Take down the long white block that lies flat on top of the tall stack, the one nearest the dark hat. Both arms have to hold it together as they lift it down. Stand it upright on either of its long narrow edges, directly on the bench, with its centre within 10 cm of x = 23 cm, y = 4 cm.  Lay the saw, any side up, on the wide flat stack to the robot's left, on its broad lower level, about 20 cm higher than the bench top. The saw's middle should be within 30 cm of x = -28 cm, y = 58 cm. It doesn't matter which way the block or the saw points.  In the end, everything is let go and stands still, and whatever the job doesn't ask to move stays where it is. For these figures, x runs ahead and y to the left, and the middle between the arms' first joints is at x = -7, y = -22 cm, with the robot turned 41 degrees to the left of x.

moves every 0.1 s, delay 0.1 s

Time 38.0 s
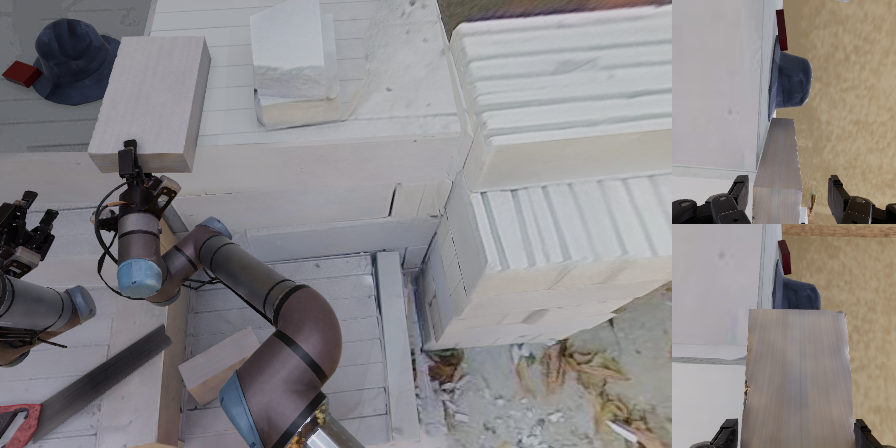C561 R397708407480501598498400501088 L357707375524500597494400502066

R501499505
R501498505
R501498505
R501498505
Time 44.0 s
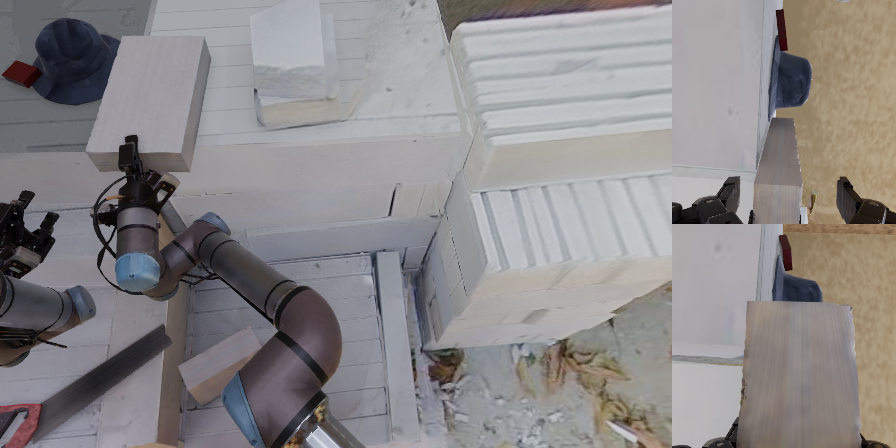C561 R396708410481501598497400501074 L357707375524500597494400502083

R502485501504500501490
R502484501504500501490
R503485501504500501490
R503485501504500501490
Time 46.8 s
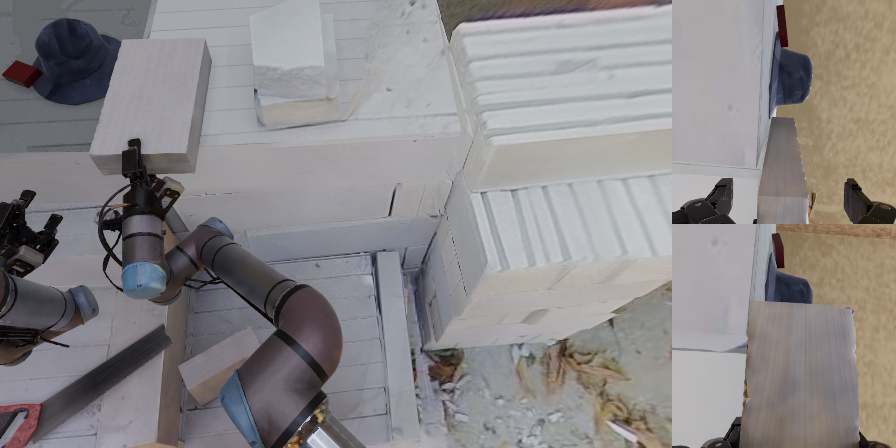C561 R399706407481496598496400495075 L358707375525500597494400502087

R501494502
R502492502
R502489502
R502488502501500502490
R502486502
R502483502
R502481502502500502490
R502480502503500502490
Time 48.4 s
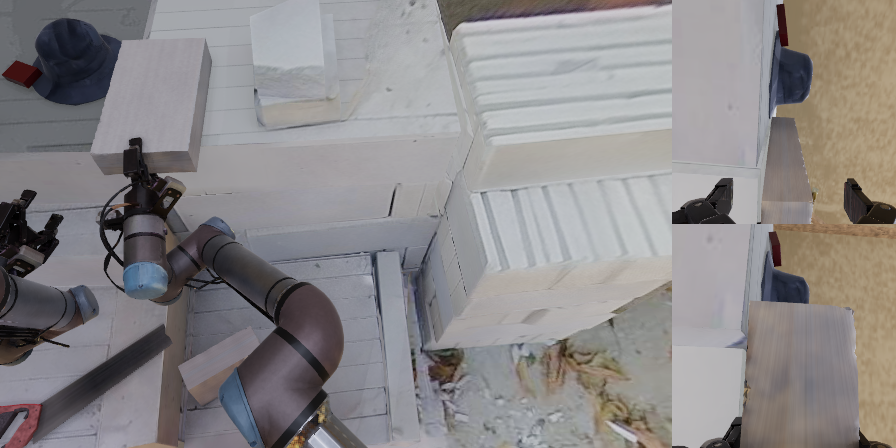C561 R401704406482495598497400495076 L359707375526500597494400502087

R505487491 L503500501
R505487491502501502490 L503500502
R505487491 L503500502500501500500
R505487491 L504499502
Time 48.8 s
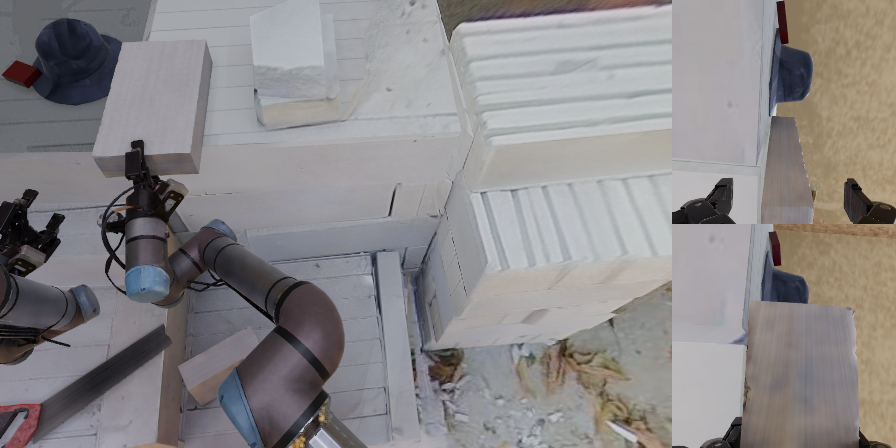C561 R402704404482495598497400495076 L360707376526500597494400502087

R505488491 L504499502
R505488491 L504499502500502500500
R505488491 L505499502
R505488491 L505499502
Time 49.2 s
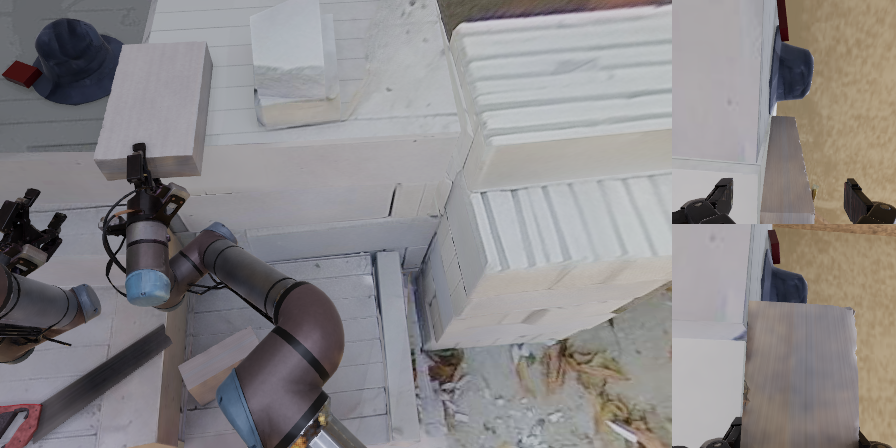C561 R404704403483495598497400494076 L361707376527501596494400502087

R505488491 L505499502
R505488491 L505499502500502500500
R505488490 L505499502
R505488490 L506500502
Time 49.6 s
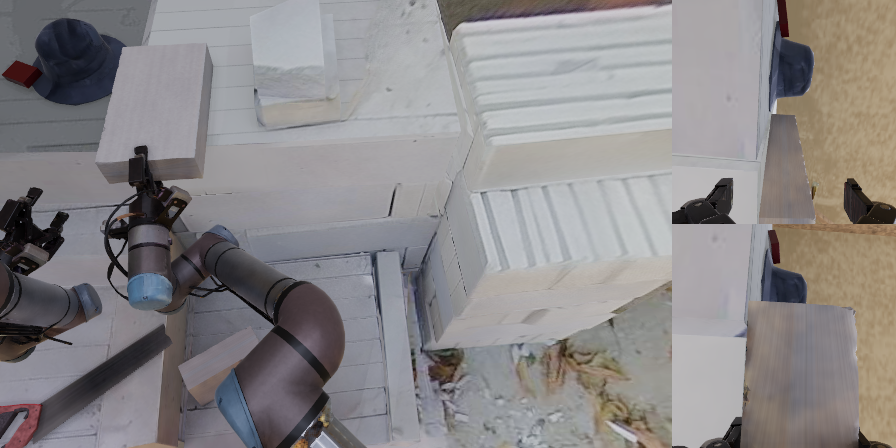C561 R405704401483495598497400494076 L362707376528501596494400502087

R505488490 L506500503
R505488491 L506499503
R505488491501501502490 L506499503500502500500
R505488491 L506499502
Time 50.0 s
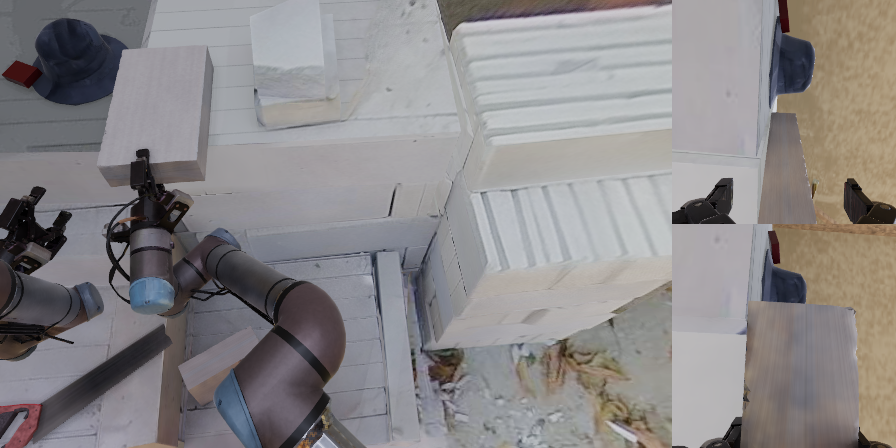C561 R406704399483495598497400494076 L363707377529501596494400502087

R505488491 L506499502
R505488491 L506499503
R505489491 L505499503500502500500
R505489491 L505499503
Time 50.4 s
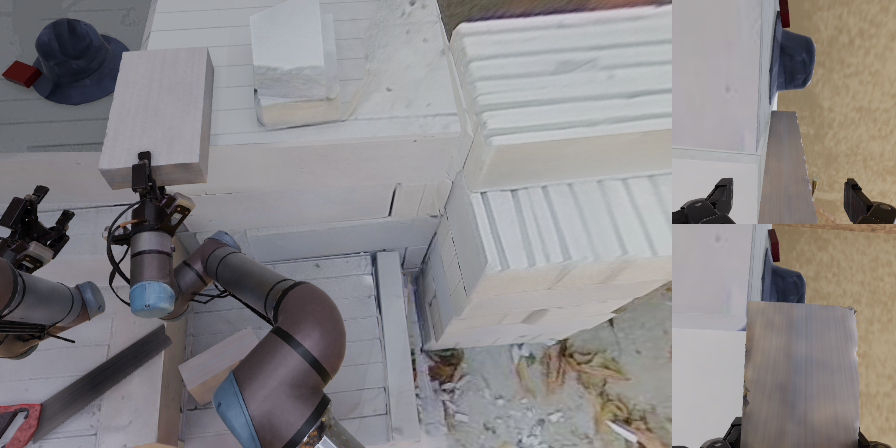C561 R407704397484495599497400495076 L365707378530501595494400503087

R506489491 L505499503
R506488491 L506500502
R506488491 L506500502500502500500
R506488491 L506499502
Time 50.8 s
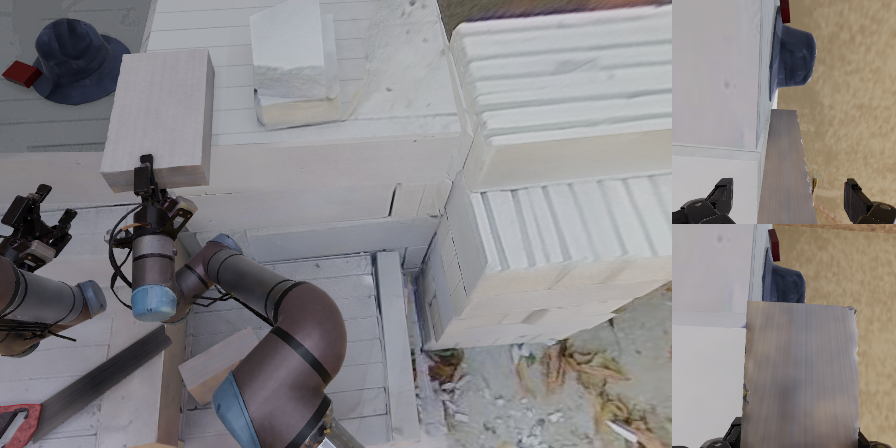C561 R409704395484495599497400495076 L366707378532501595494400503087

R505488491 L506499502
R505489491 L506499503
R505489492502501502490 L506499503500502500500
R506489492 L506499503
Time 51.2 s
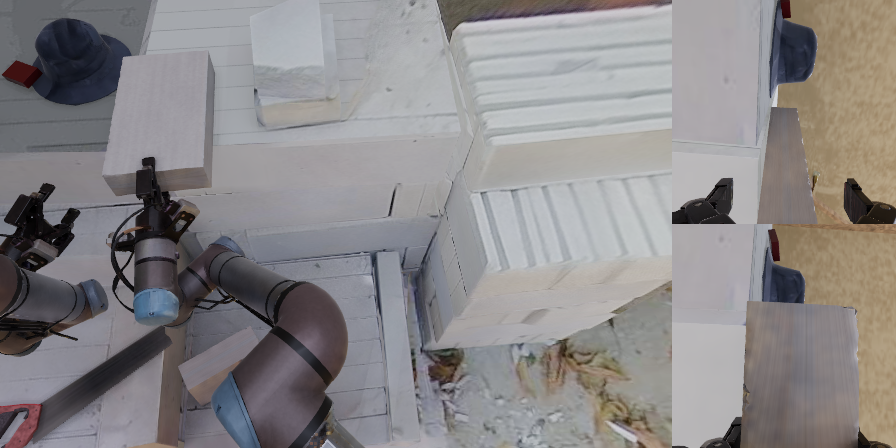C561 R410704394484495599498400495076 L367707379533501594494400503087

R506489492 L505499503
R506489491 L506499503
R506489491 L506499503500502500500
R506489491 L506499502
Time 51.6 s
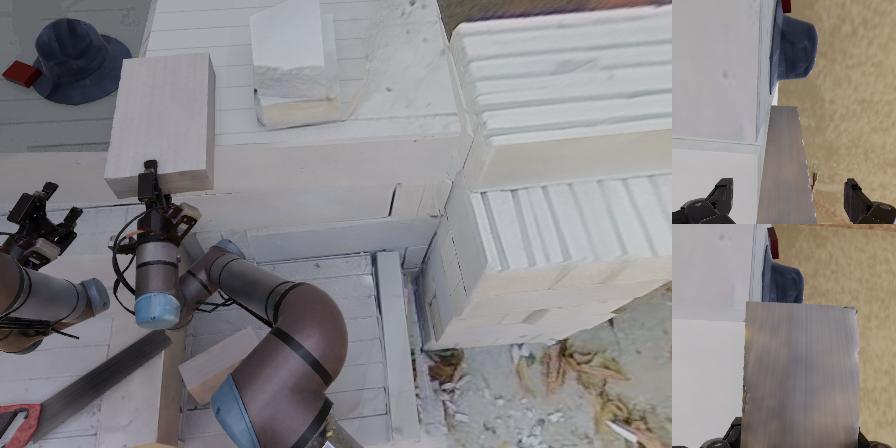C561 R412704392485495599498400494076 L369707379534501594494400503087

R506489491 L505500502
R506489492 L506499502
R506489492 L506499503500502500500
R506489492 L506499503
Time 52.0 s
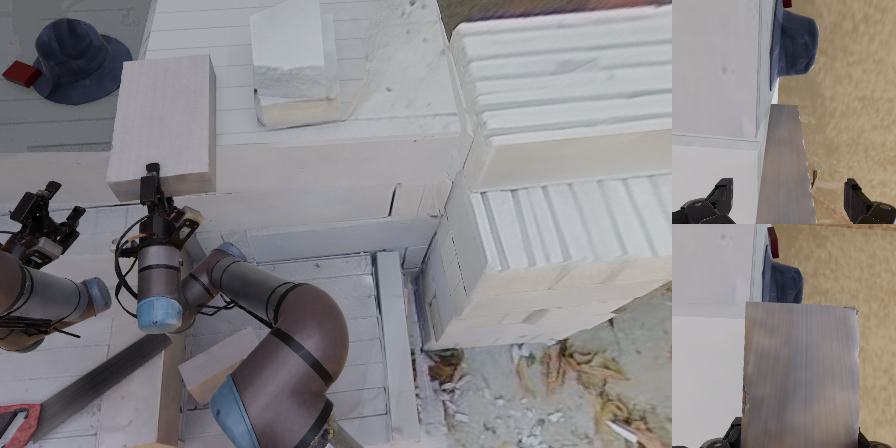C561 R413703390485495599498400494076 L370707380535501594494400503087

R506489492 L506499503
R506489491501501502490 L506499503
R506489491 L506499503501501500500
R506490491 L505499503
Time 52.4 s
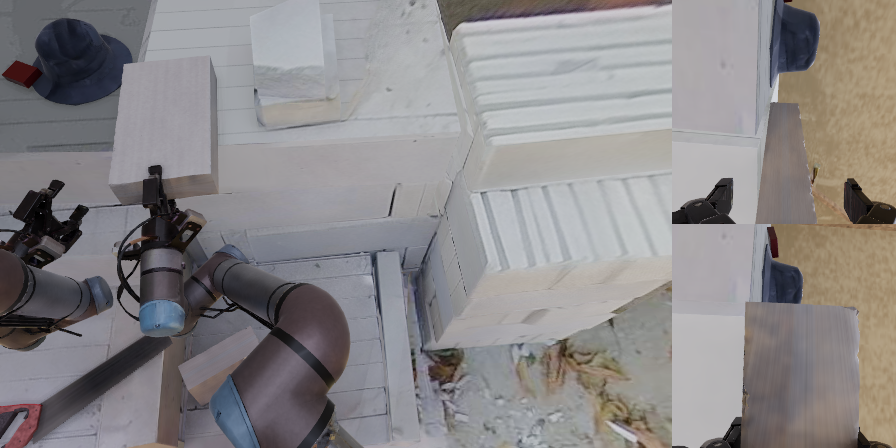C561 R414703389485495599498400494076 L372707380536501593494400503087

R506490492 L505499502501502500500
R506490492 L505500502
R506490492 L506501502
R506490492 L506502502
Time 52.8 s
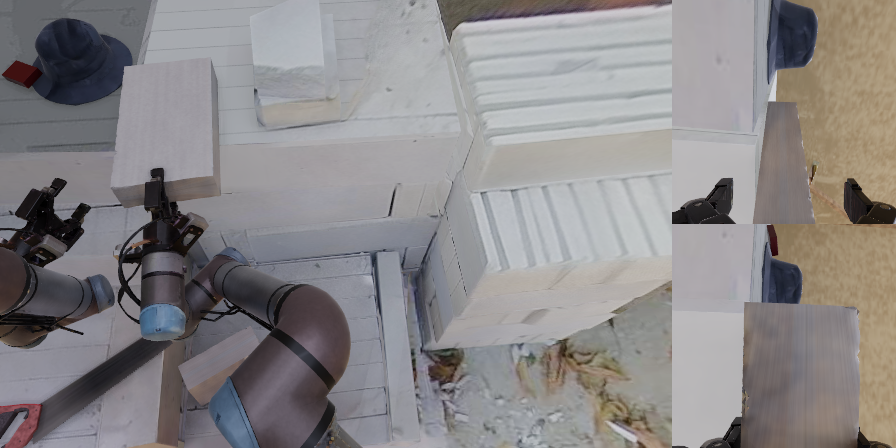C561 R416703387486495599498400494076 L373706381537500593494400502087

R507490492 L506502502499502500500
R507490492 L506502503
R507490492 L506502503
R507490492 L506501503
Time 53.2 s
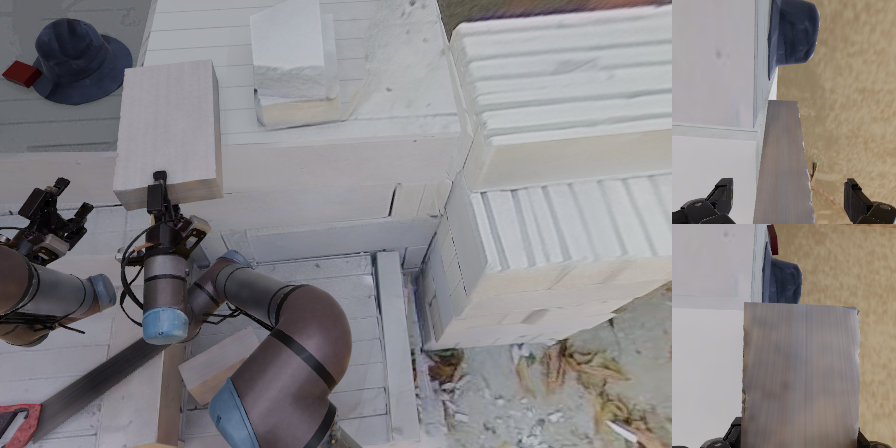C561 R417703385486495599498400494076 L374706381539500592494400503087

R505490493 L504500502
R505490494 L504500502500501500500
R504490494501501501490 L504499501
R504490494 L504500501
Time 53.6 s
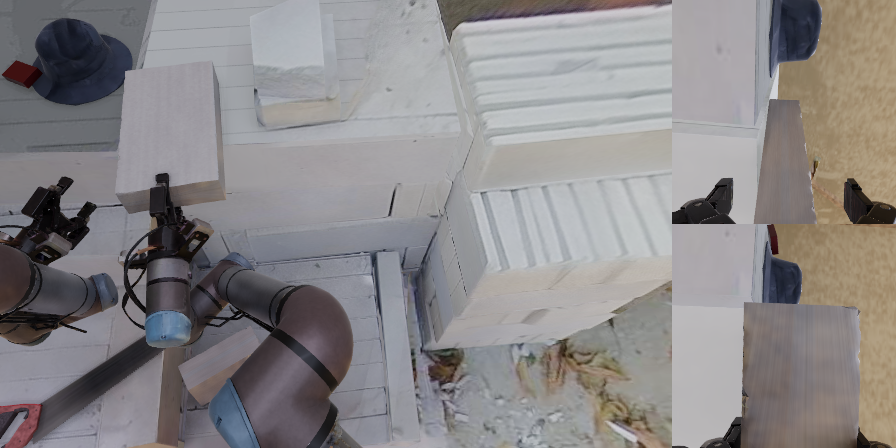C561 R419703384486495599498400494076 L376706382539501592494400503087

R504490494 L504499501
R504490495 L503499502500501500500
R504490495 L503499501
R504491496 L503500501
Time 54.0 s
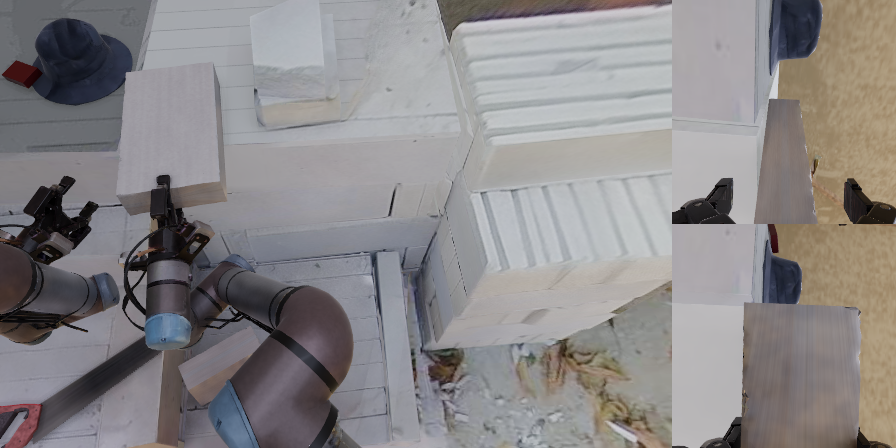C561 R420703383487495599498400495076 L377706382540501592494400503087

R503491496 L503500501
R503491496 L503500502500501500500
R503491496 L502500502
R503491496 L502499502
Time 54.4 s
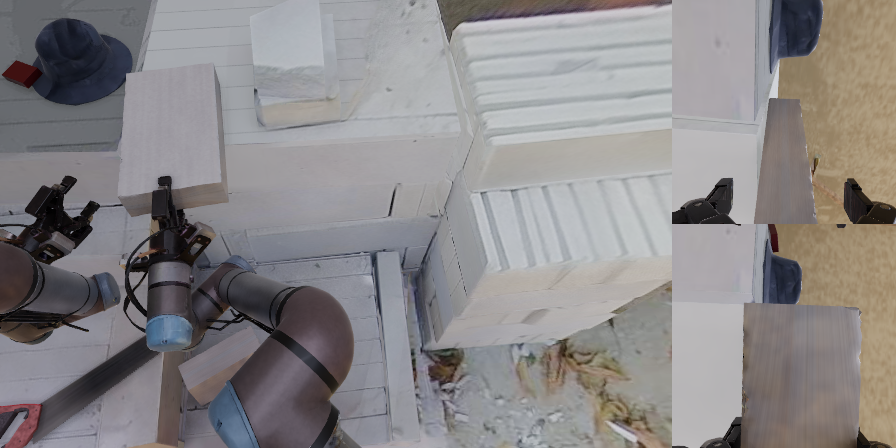C561 R420703382487495599498400495076 L377706382540501591494400503087

R503491496 L502500501
R503491496 L502500501
R503491496 L502500501500501500500
R503491496 L503500501
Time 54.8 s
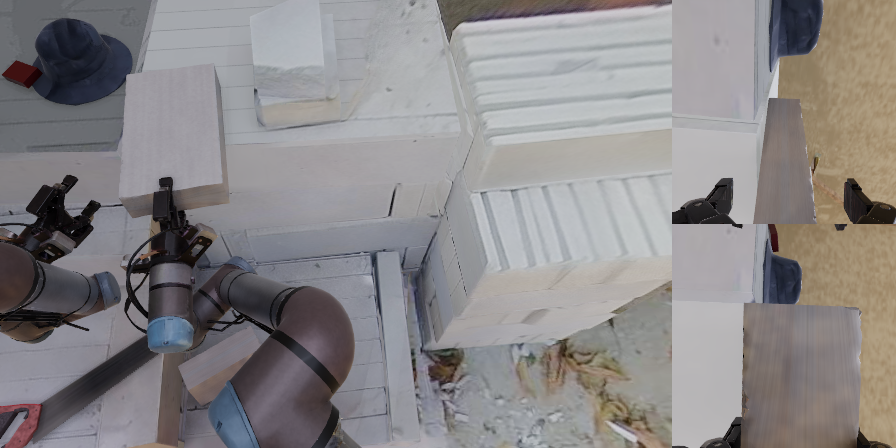C561 R421703381487495599498400495076 L378706383541501591494400503087

R503491496 L503500501
R503491496 L502500501
R502491497
R501491497
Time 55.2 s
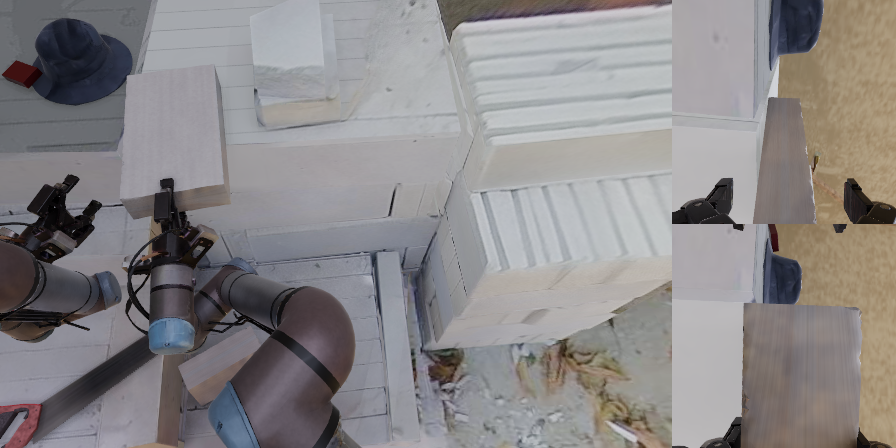C561 R422703381487495599498400495076 L378706383541501591494400503087

R501491498
R501491498
R500491499
R500491499
R500491499
R500491499
R500489499501500502490
R500487499
R500485499502500503490
R500484499502500503490
R501484498502500503490 L501500500
R502485497502500503490
R503485495502500502490
R504487494 L502500501
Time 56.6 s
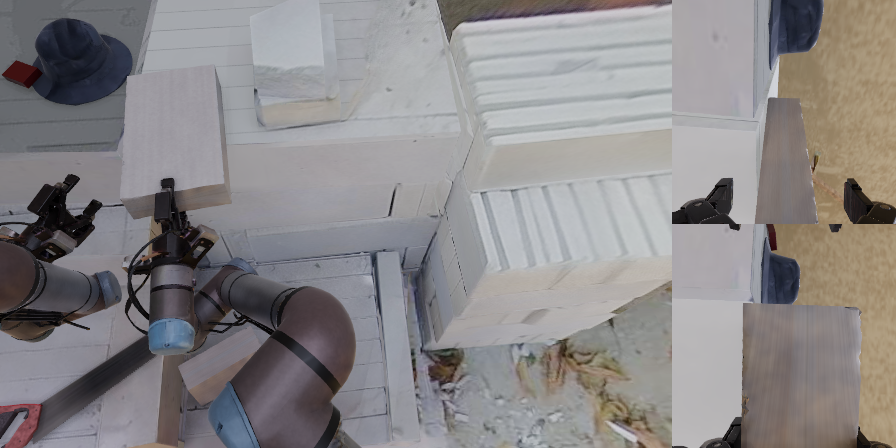C561 R422702380488495599499400494076 L379706383542501591494400503087

R505488493 L502500501500501500500
R506489493 L503500501
R506490493 L503500501
R507490493 L504500501
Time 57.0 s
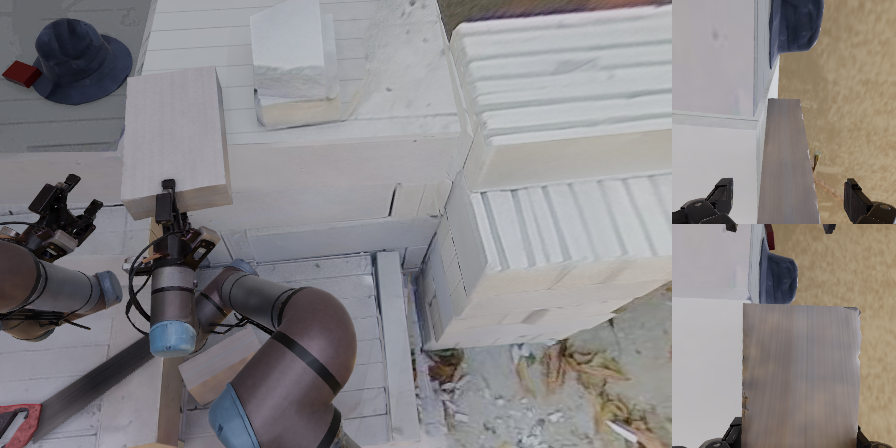C561 R423701379488494599499400494077 L379706383542501591494400503087

R507491492 L504500502
R507491492501501502490 L504500502500502500500
R507491492 L505500502
R507491492 L505499502
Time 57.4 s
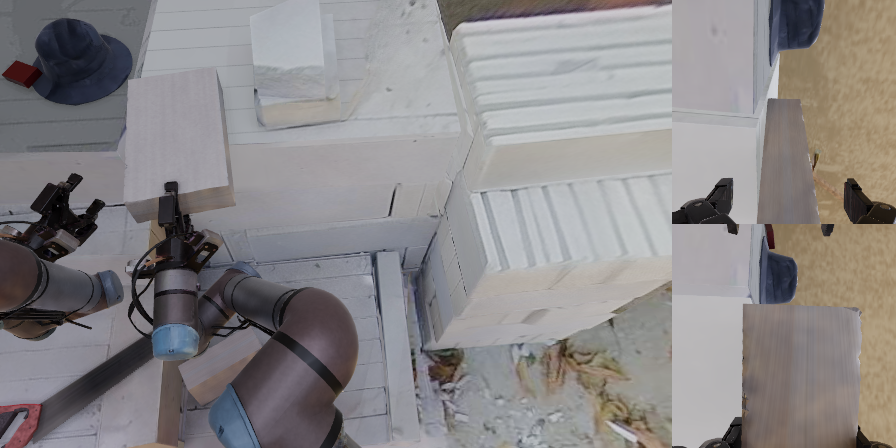C561 R425701378488494599499400494077 L380706384543501591494400503087

R507491492 L505500502
R507491492 L505500503
R507491492 L505500503500501500500
R507490492 L505500503
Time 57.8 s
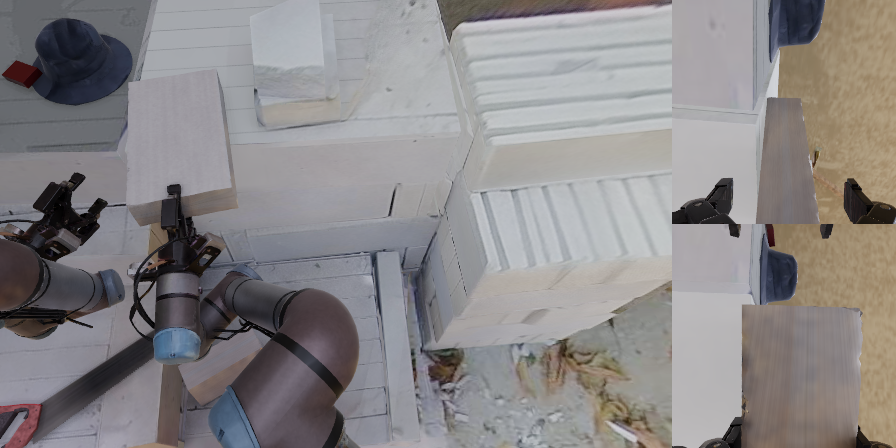C561 R426701376489494599499400494077 L381706384544501590494400503087

R507491492 L506500503500502500500
R507491492 L506500503
R507491492 L506500502
R507491492 L506500502
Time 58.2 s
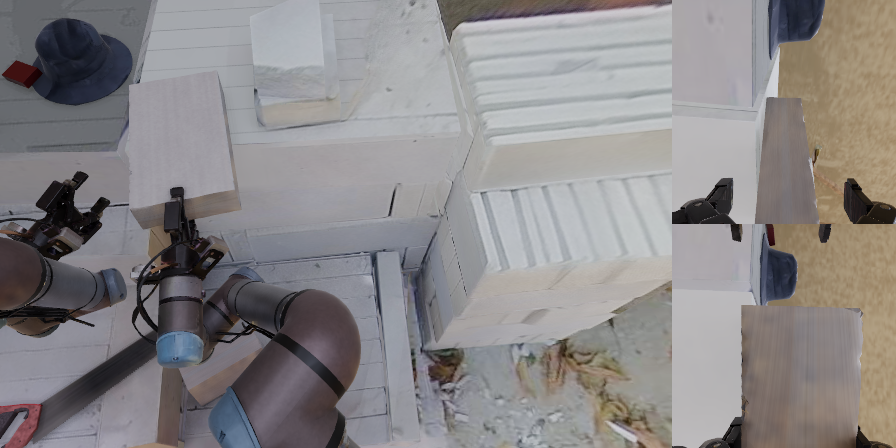C561 R428701375489494599499400494077 L383706385545501590494400503087

R507490493 L506500502500502500500
R507491493 L505500502
R507491493502501502490 L505500502
R507491493 L505500503
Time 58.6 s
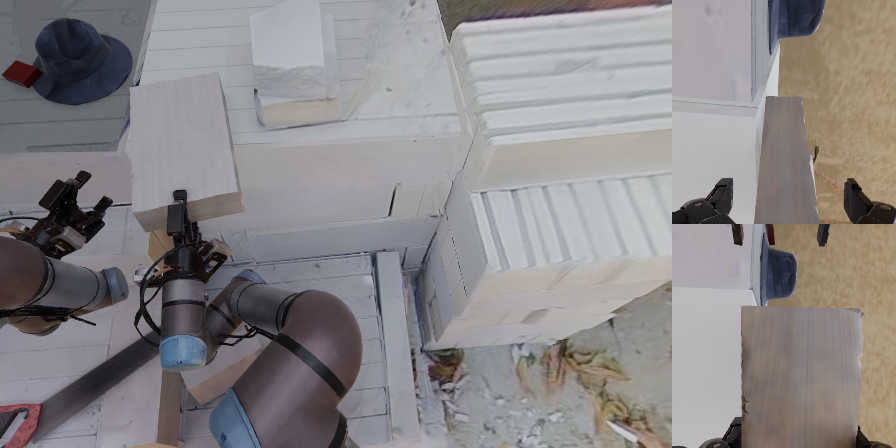C561 R430701373489494599499400494077 L384706385546501589494400504087

R507491493 L506500503
R507491492 L506500503500501500500
R508491492 L506500503
R508491492 L506500502500502500500
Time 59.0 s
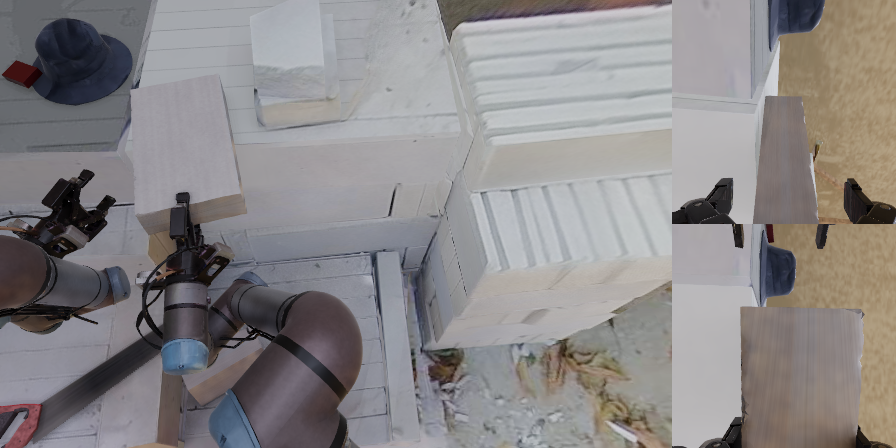C561 R431701372490494599499400494077 L386706386546501589495400504087

R508491492 L505500502
R507491493 L505500502
R507491493 L505500503
R507491493 L506500503500502500500
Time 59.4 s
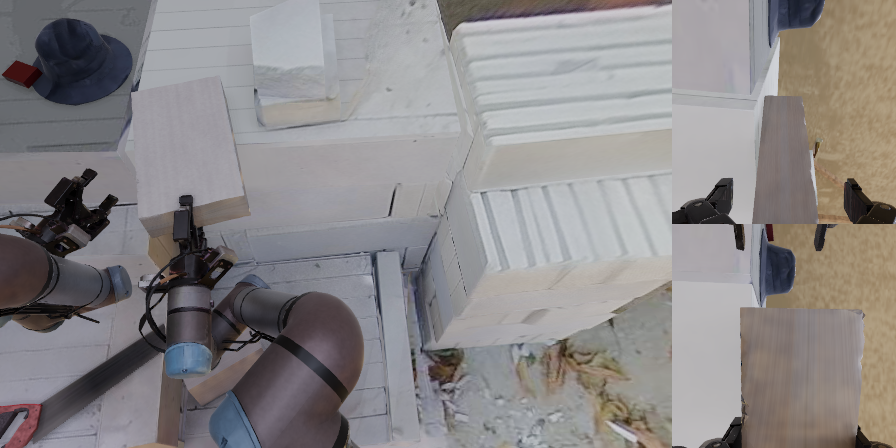C561 R433701370490494599499400493077 L387706386547501588495400504087

R508491493 L506500503
R508491493 L506500503
R508492493501501502490 L506500503
R508492493 L505500503
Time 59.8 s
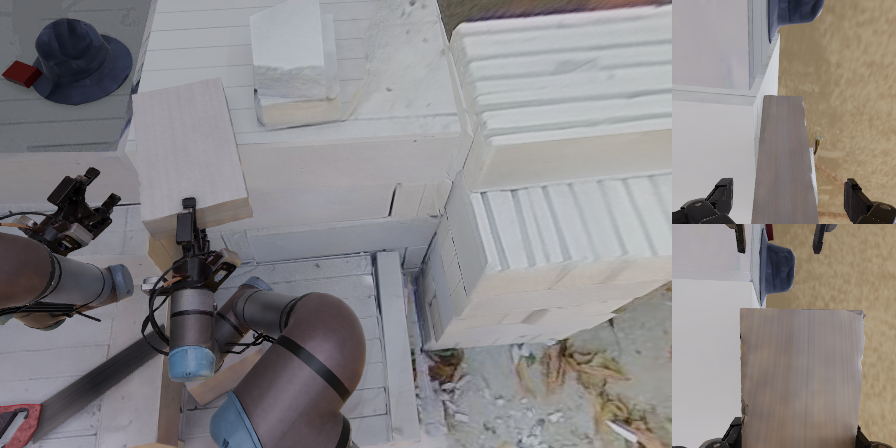C561 R435701369490494599499400493077 L389706387548501587495400504087

R500500500500500500490 L500500500
L500500500
R498499502
R494499505
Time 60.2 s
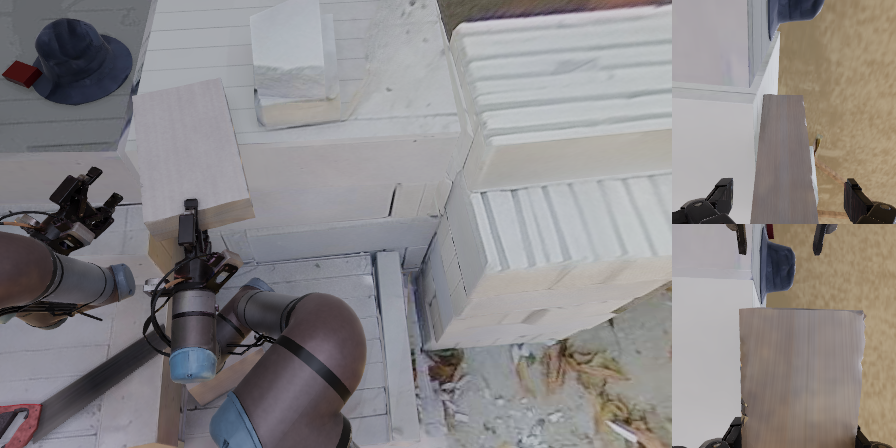C561 R435701369490494599499400494077 L389706387549501587495400504087

R495498504
R497496502
R501495500 L500500500
R503495498
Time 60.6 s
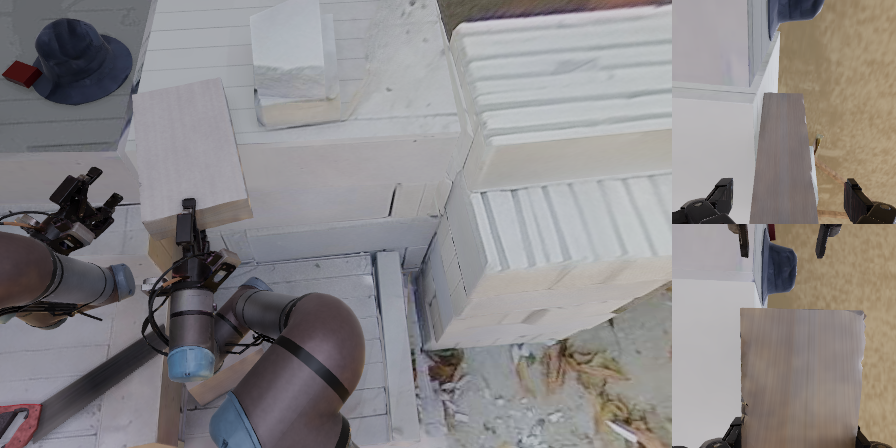C561 R434702369490494599499400494076 L389706387549501587495400504087

R505495497 L502500501
R506494496 L503500501
R507493495 L504500501
R507493495 L505500502
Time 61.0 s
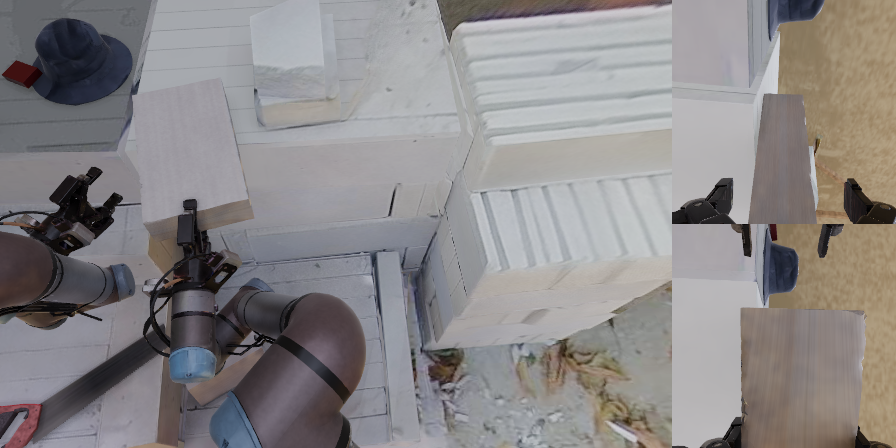C561 R435702369490494599498400494076 L389706387549501587495400504087

R508492495 L505500502500501500500
R508492495 L505499502
R508492495 L506499502
R508492495 L506499502
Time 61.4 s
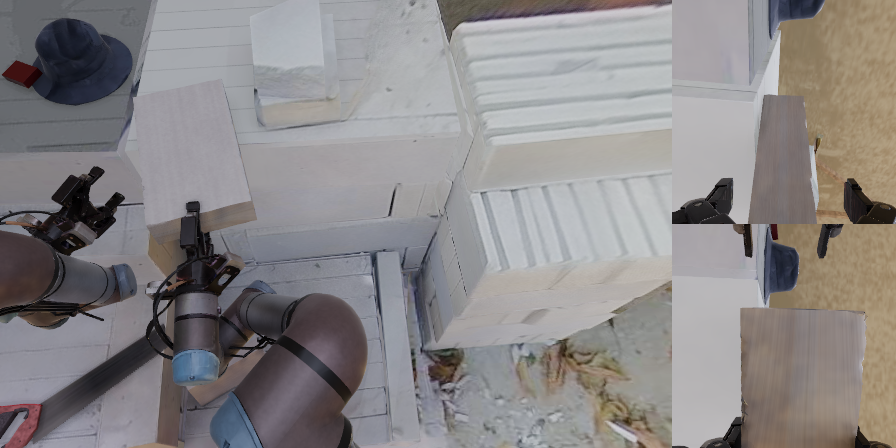C561 R437703367490495599498400494076 L390706387549501587495400504087

R508492495501501502490 L506499502500502500500
R508492495 L506499503
R508492495 L506499503
R508492494 L506499503
